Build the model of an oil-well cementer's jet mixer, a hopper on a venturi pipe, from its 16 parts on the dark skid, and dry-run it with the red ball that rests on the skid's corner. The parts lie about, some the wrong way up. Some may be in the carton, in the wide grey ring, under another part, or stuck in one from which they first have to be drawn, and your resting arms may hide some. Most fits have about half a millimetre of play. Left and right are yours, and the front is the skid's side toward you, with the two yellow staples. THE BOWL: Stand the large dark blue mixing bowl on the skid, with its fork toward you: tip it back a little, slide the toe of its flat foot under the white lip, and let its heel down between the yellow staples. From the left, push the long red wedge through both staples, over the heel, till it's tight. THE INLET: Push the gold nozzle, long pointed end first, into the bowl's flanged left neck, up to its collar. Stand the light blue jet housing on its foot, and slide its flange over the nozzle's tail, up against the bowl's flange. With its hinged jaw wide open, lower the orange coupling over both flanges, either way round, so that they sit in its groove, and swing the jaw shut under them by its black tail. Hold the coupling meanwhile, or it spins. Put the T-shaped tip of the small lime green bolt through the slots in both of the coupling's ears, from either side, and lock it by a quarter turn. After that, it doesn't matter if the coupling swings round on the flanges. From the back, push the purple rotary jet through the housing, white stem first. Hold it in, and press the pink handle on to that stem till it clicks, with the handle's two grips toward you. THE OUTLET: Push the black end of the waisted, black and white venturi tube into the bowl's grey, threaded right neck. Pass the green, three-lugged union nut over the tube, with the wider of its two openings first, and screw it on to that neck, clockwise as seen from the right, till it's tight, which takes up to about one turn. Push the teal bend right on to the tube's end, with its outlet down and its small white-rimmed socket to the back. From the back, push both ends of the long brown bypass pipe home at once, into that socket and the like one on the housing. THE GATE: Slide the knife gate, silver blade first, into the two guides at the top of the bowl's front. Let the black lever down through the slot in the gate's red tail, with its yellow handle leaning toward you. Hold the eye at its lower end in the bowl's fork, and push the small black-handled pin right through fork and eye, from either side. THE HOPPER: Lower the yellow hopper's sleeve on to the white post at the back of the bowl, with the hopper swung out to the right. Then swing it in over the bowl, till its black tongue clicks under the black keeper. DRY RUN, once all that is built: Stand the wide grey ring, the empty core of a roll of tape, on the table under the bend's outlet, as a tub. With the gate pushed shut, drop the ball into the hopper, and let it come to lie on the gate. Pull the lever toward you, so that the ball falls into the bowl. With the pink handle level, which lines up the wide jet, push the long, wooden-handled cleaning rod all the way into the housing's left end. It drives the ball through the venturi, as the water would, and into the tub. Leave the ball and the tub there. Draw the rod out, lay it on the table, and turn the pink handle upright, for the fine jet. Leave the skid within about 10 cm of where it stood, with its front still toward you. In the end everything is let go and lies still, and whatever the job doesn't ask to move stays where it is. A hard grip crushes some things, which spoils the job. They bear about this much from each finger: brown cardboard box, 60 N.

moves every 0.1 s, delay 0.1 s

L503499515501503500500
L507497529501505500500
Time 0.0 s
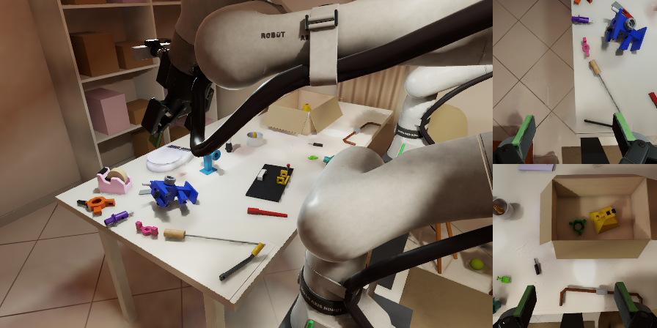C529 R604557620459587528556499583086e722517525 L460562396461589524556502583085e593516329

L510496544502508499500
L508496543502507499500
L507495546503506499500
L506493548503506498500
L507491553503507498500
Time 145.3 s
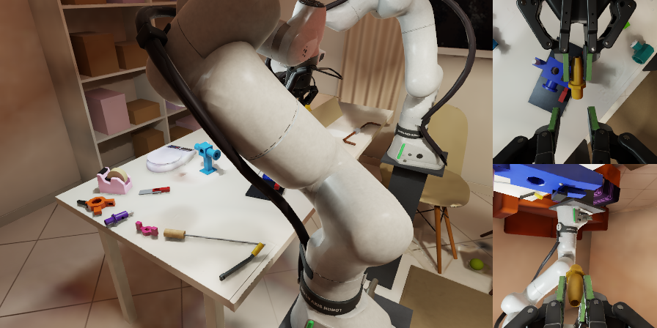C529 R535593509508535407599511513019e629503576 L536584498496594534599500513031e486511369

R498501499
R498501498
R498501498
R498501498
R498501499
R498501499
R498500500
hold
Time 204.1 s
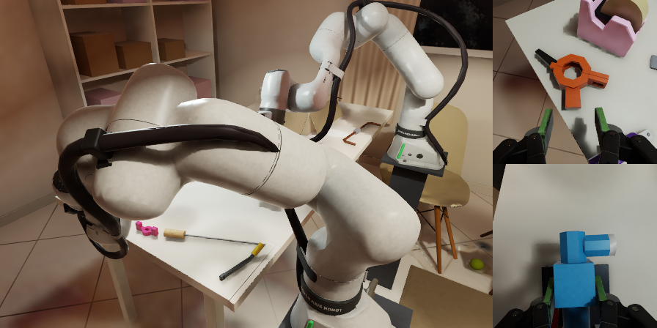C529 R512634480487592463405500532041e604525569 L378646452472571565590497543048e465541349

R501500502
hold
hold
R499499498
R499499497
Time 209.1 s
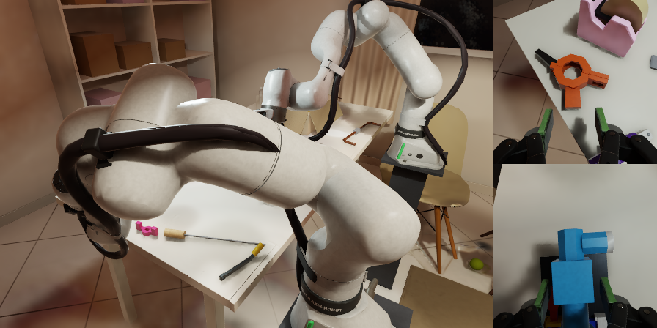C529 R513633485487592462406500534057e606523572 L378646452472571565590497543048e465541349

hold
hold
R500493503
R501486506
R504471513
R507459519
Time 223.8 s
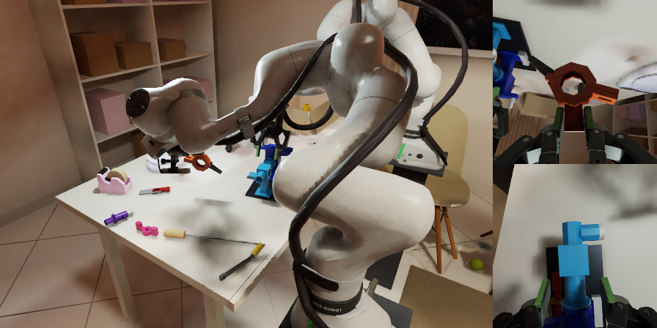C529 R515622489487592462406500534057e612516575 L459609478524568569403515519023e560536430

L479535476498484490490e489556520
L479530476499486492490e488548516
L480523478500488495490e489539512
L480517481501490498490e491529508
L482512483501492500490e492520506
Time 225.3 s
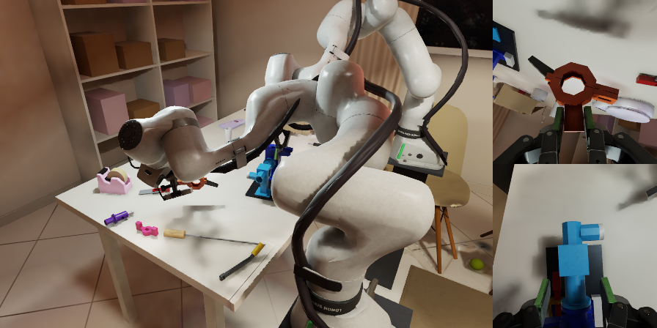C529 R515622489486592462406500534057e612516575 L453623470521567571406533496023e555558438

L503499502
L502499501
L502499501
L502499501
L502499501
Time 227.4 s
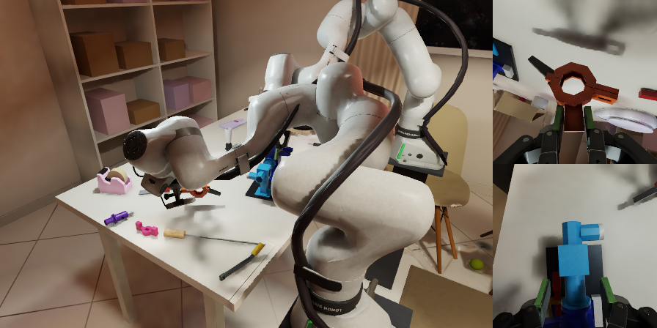C529 R515622489486592462406500534057e612516575 L455631469522568570406533497023e556559438

L494513503
L493512503
L493512503e490492501
L492511503e490492501
L492508503
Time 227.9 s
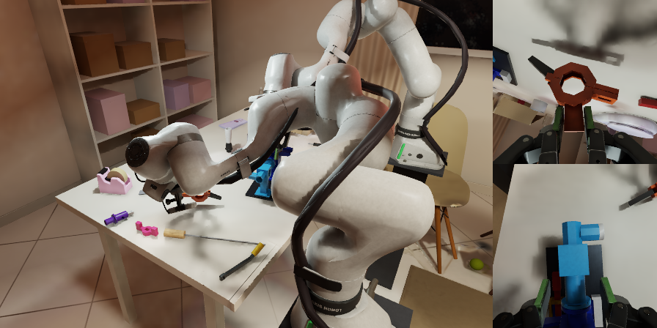C529 R515622489486592462406500534057e612516575 L455635469521568570406533497023e555560438

L492505504
L492503504
L492502505
L492503505
L493502504
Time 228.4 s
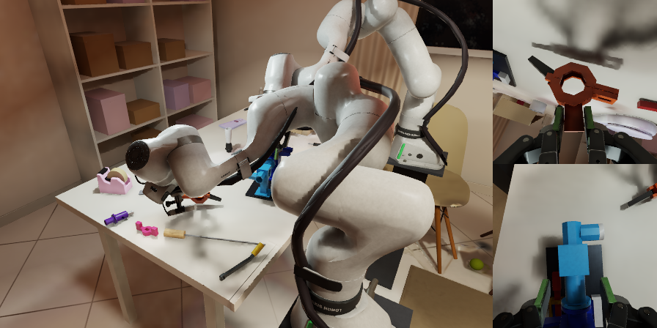C529 R515622489486592462406500534057e612516575 L455636469521568570405533497023e555559438

L495501503
L498500501
hold
hold
hold
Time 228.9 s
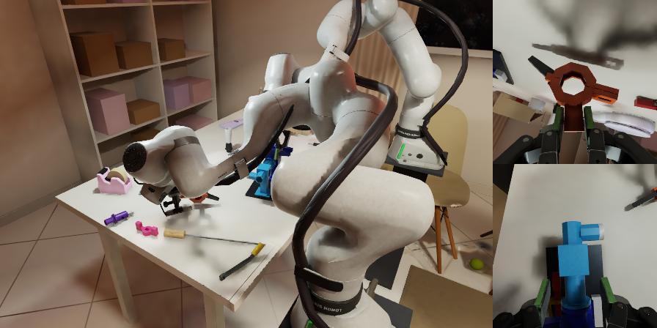C529 R515622489486592462406500534057e612516575 L453636470521567571405533497023e552557439

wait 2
L501504499
L501507499
L501507499
L501507499499500500490
L500507499
L499506499
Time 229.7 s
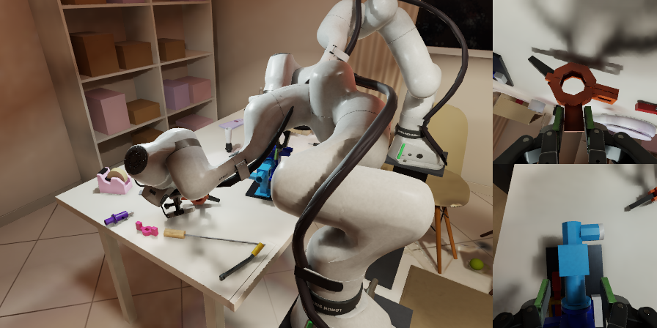C529 R515622489486592462406500534057e612516575 L454638470521567571406533497023e552558439

L499507499
L499507499
L498507499
L498506499e498500500
L497504499e498500500
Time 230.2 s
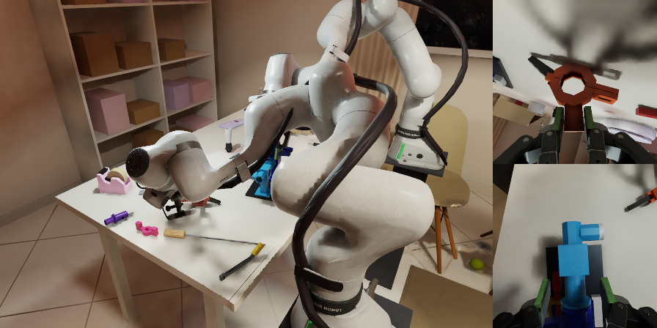C529 R515622489486592462406500534057e612516575 L454640470521567571406533497023e552558439

L497503499
L497503498
L498504498
L498504498
L498503498
L498503498
L498503498
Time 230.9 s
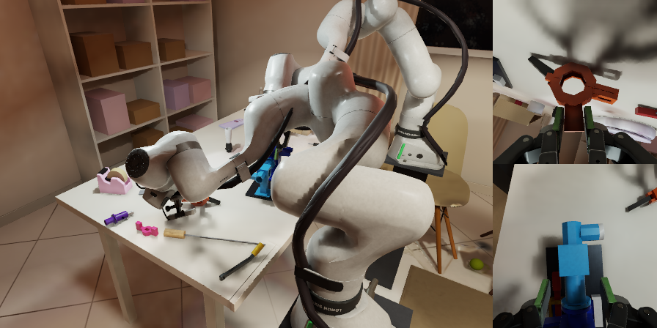C529 R515622489486592462406500534057e612516575 L454640470521567571406533497023e552558439

L499503498
L500503498
L501503498
L501503498
L501502499
L500500500500500500490
L500500500500500500519
L500500500500500500519
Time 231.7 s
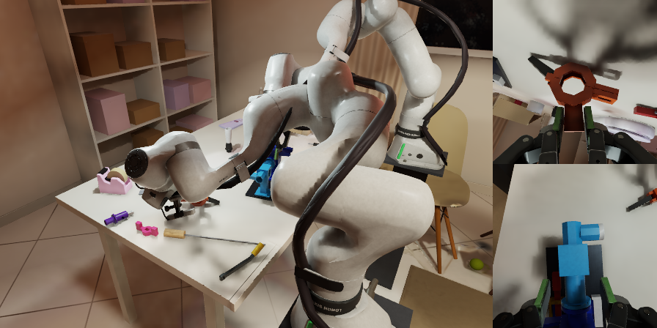C529 R515622489486592462406500534057e612516575 L453640470521567572406533497023e552558439

L500500500500500500519
L502498501500500499511
L501495502
L501494502
L501494501
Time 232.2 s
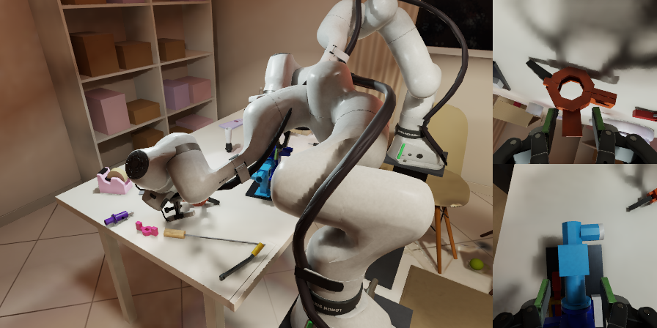C529 R515622489486592462406500534057e612516575 L453641470521567571405532497042e551558439

L501494501
L501495500
L502496500
L503498500
L503499500
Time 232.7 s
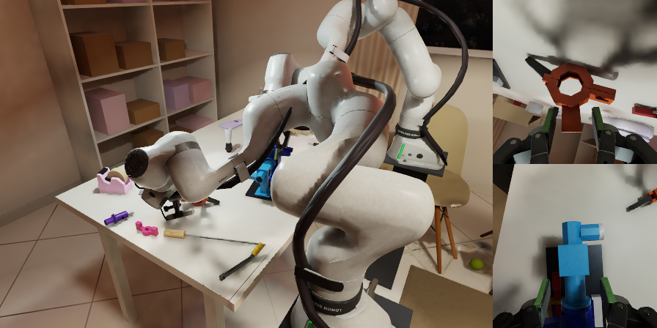C529 R515622489486592462406500534057e612516575 L452640470520567571405532497042e551558439

L502495495
L499491489
L495481478
L492473469
L493478474
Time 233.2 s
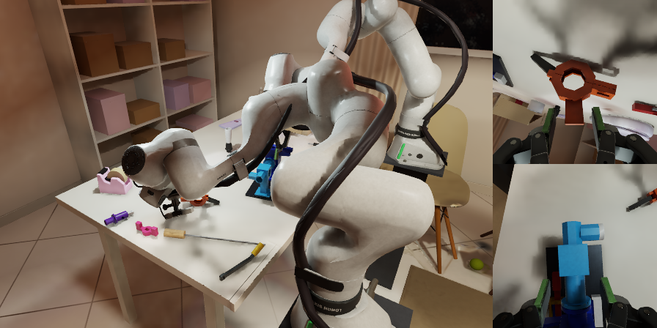C529 R515622489486592462406500534057e612516575 L452637468521567571406533497042e551557439

L496487483
L501496493
L503501497
L503502499
L502502499
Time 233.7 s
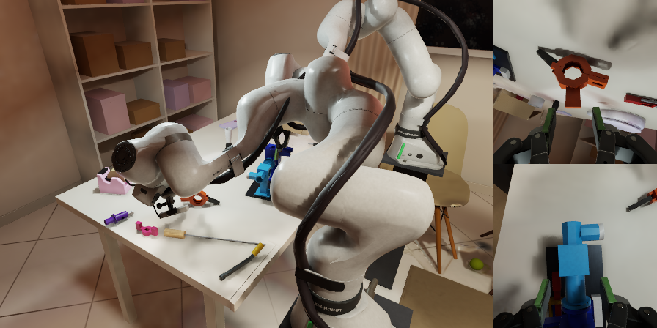C529 R515622489486592462406500534057e612516575 L450632463521567571406534496042e549555439

L502502499
L502502500
L502502500
hold
hold
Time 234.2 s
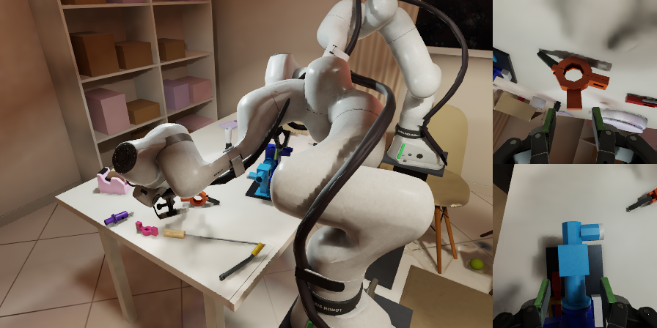C529 R515622489486592462406500534057e612516575 L451632462521567571406533497042e549555439

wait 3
Le497485497
Le494471494
Le490458490
L498497502e486449486
L498495504e482445483
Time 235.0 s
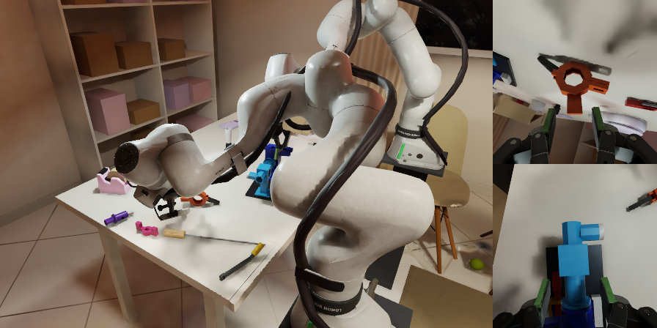C529 R515622489486592462406500534057e612516575 L452634461521568570405533496042e548550437

L497495504e479446480
L496496503e477449479
L496498502e477453477
L498500501e478457476
L500502500e480461475
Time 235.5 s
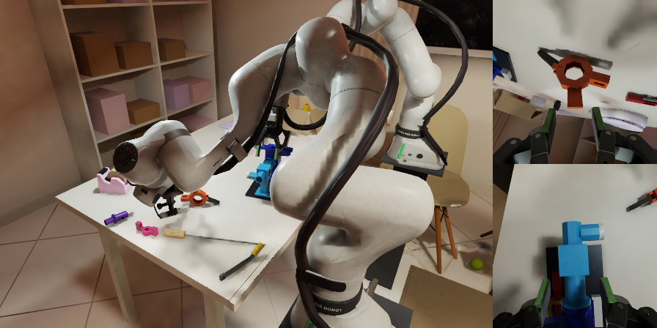C529 R515622489486592462406500534057e612516575 L451632463521566572406533497042e542531430

L501503499e481464474
L502504498e481466473
L502504497e479467472
L501503497e478469470
L500502498e476470467
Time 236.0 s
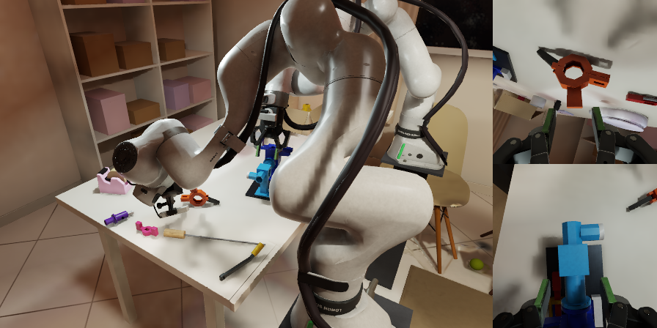C529 R515622489486592462406500534057e612516575 L451632463521567572406533497042e534517420

L500501498e475471465
Le474473464
Le474475463
Le474478462
L501501499e474481462
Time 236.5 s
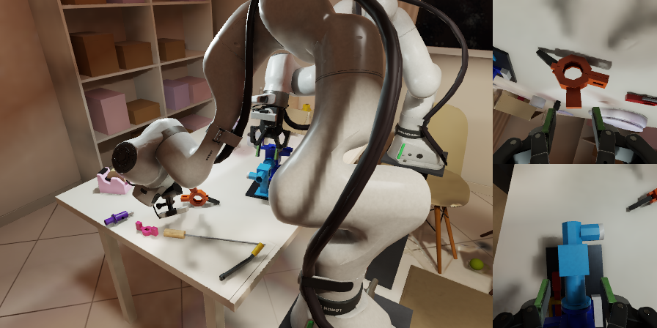C529 R515622489486592462406500534057e612516575 L451632463521567572406533497042e525507408

L501502498e473483461
L501502498e473486461
L501503498e473489461
L501503498
L502503498
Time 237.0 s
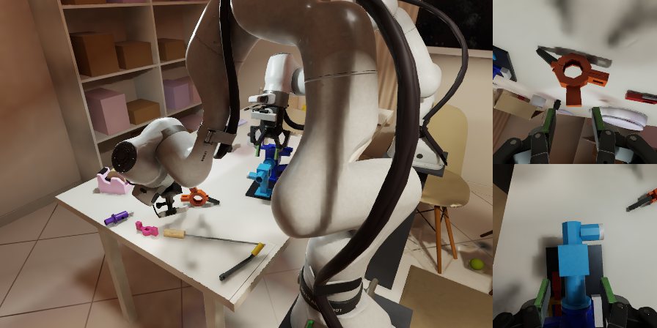C529 R515622489486592462406500534057e612516575 L450631463521566572405533497042e515501394

L503505498
L505508499
L504507499
L502504499
L499502498
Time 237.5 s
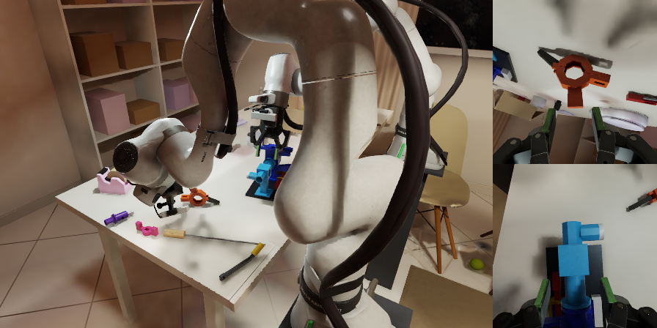C529 R515622489486592462406500534057e612516575 L451632463521567572405532498042e513501390

L498501498
hold
hold
hold
hold
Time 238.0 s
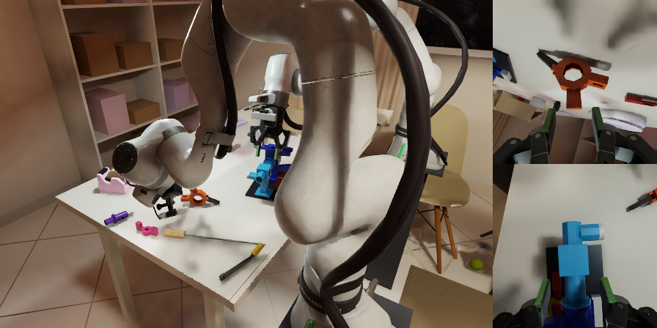C529 R515622489486592462406500534057e612516575 L451632462521567571405533497042e513501390

L500500504493502500506
L500500507486504501506
L498498511480506501505
L496495516478506502500
L495494517477506502500
L495495515477506502500
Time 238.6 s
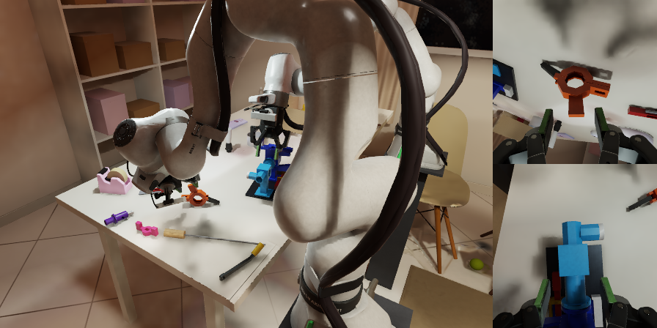C529 R515622489486592462406500534057e612516575 L452633463526580555405532497048e515501392

L494498513477506501500
L492501512476507501500
L493503511475507500500
L493504511475507499500
L493505511474507498500
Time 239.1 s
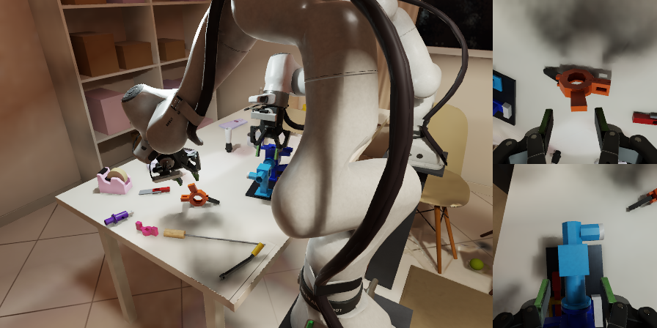C529 R515622489486592462406500534057e612516575 L452630467528592527405530497048e517503397

L493505511474508498500
L492504511474508498500
L491504511475508498500
L491504509480506499500
L492504509480506499500
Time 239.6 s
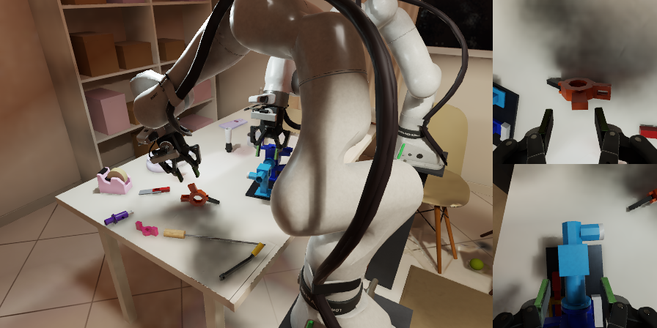C529 R515622489486592462406500534057e612516575 L452630470532595498405532498048e516510408

L493502508479506498500
L494501508481505498500
L494501507487504499500
L494502505492503500500
L495501501495501500500
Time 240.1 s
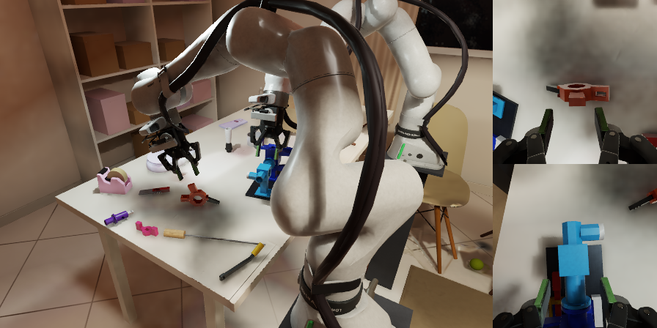C529 R515622489486592462406500534057e612516575 L451630473533592479406533497048e514520417

L497499499496501499500
L498498499497501499500
hold
hold
hold
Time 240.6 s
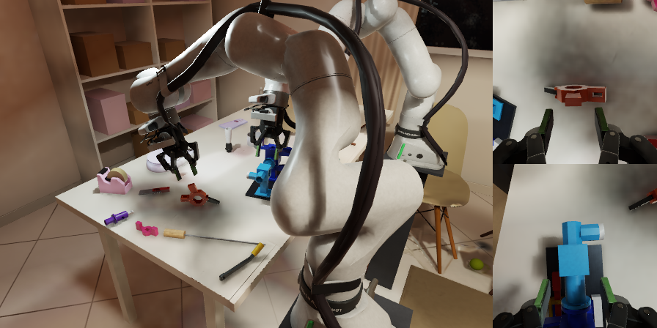C529 R515622489486592462406500534057e612516575 L449630473533591475406533497048e513522419

hold
hold
hold
hold
hold
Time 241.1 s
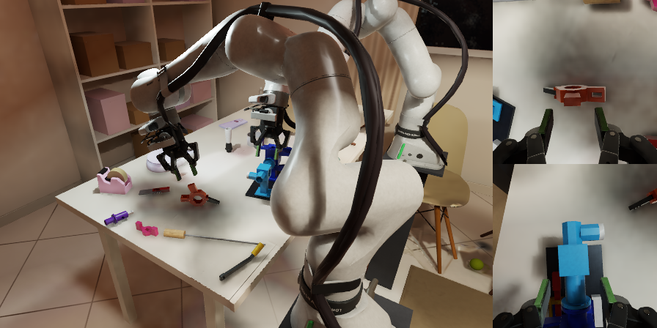C529 R515622489486592462406500534057e612516575 L449631473532591474406533497048e513523419

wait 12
L505509498
L509518496
L511525495
L512529495
L510526497
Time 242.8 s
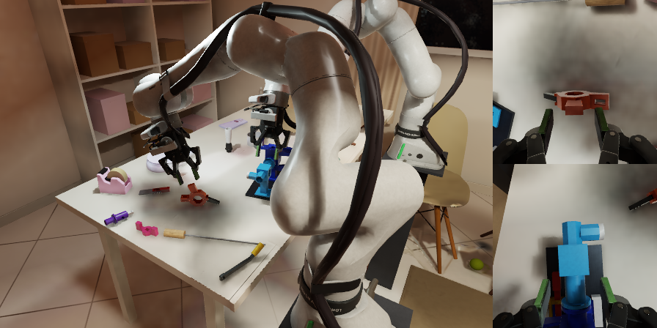C529 R515622489486592462406500534057e612516575 L452635471533590473406534497048e514523420

L507523499
L504515502
L501510504
L499506505
L499505506
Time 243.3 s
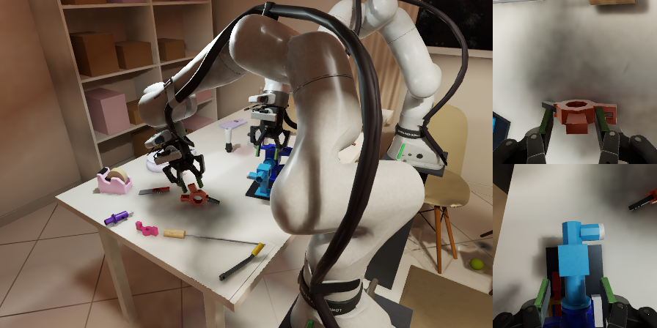C529 R515622489486592462406500534057e612516575 L454640469533590473406534497048e515523420

L499505506502499500460
L500504505501499500460
L499503504500500500460
L498503502500500500465
L498503501500500500475
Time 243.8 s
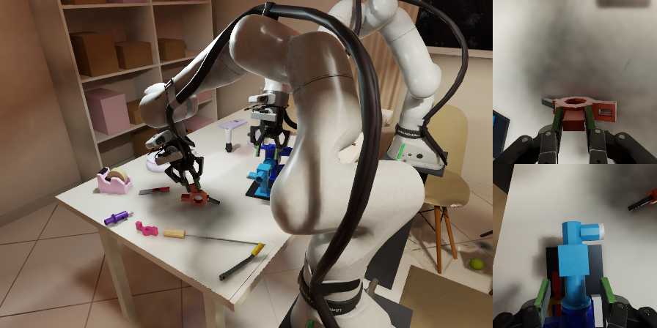C529 R515622489486592462406500534057e612516575 L454641470533591474406533497024e515523420

L498502501500500500476
L498502501500500500476
L498502501
L498502501
L498502501
L498502501
L498499501
L498495501
L498484501
L498472501
L498473501
L500475498
L501481495
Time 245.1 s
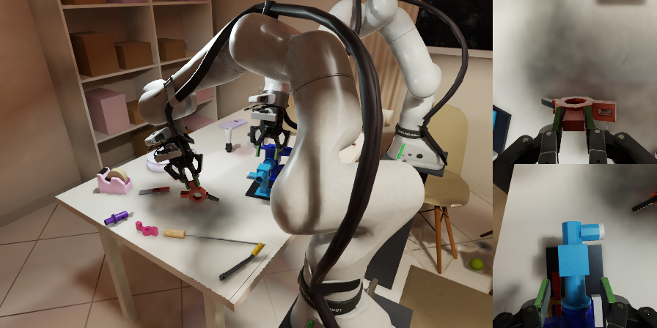C529 R515622489486592462406500534057e612516575 L454638472532592476406533498024e515523420

L501485493
L501487493497500499490
L501487493497500499490
L500488494
L500491496
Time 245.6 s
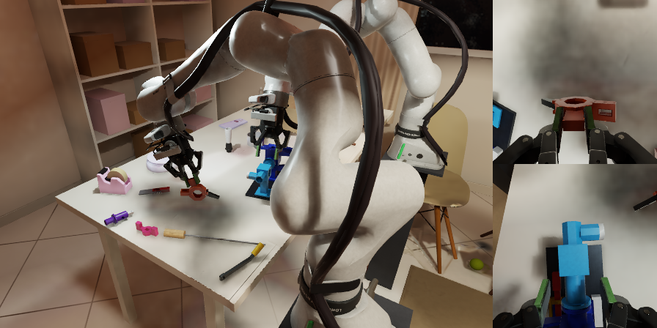C529 R515622489486592462406500534057e612516575 L454636471534591476406534498024e515522419

L500495497
hold
hold
L501502500
L501502501
